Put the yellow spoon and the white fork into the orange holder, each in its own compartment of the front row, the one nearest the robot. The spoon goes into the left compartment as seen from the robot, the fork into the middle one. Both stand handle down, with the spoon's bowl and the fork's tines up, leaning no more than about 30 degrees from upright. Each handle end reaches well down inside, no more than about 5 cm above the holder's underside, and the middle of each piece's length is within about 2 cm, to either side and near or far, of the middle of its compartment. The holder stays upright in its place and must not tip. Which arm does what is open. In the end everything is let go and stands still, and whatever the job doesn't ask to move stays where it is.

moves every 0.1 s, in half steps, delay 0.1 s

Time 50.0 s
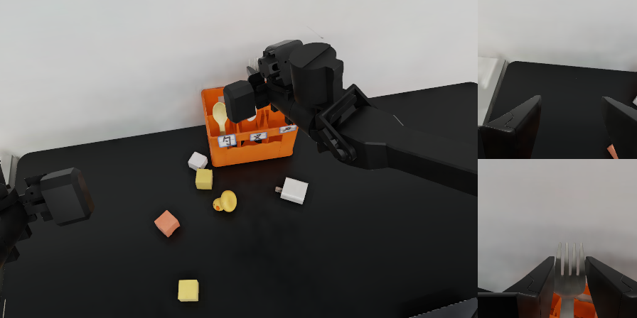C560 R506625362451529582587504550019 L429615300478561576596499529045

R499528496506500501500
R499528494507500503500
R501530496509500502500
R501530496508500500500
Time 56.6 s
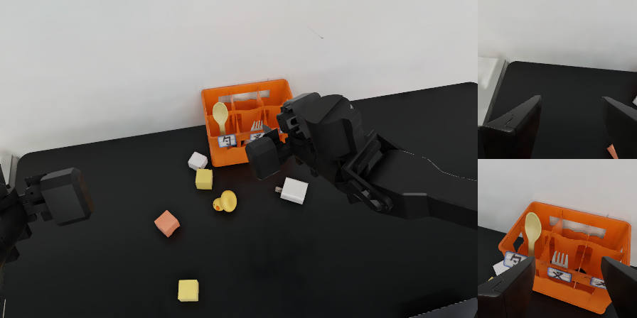C560 R516635342456548576586499550047 L429615300478561576596499529045

hold
hold
hold
hold
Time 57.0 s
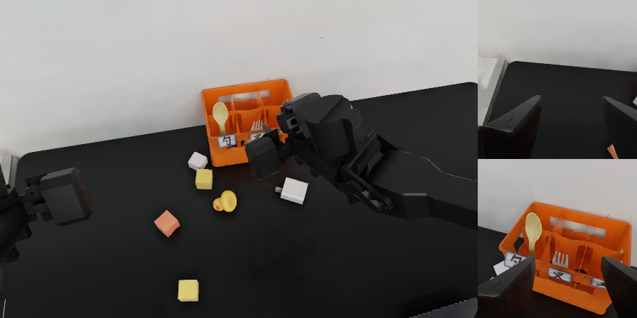C560 R516635342456548576586499550047 L429615300478561576596499529045

hold
hold
hold
hold
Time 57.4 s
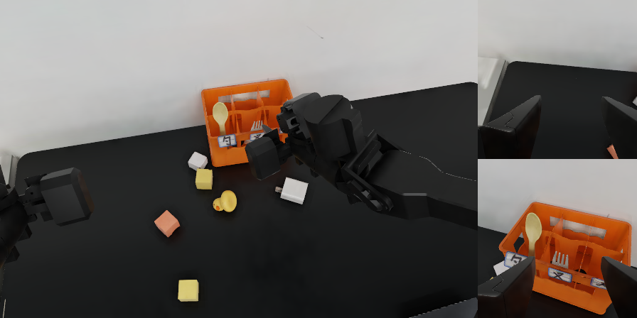C560 R516635342456548576586499550047 L429615300478561576596499529045

hold
hold
hold
hold
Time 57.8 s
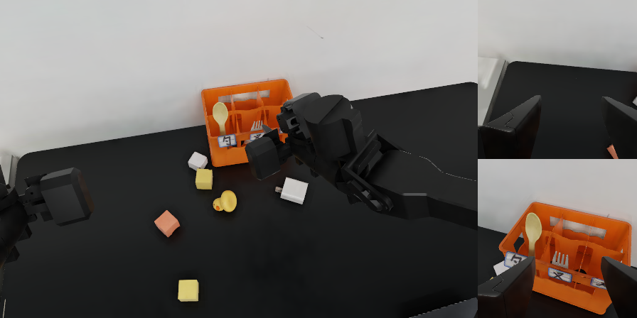C560 R516635342456548576586499550047 L429615300478561576596499529045

done
